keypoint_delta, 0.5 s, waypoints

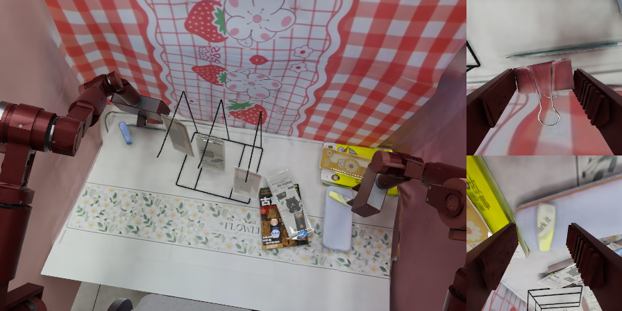R 376 1057 343, -15 98 8, -45 1 -89, 45. L -275 1062 627, 12 97 19, -95 6 31, 55. Camera 1146, 0 91 41, 100 0 0

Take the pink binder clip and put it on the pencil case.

R500500500502500504498500496 L460409397501505474487504469
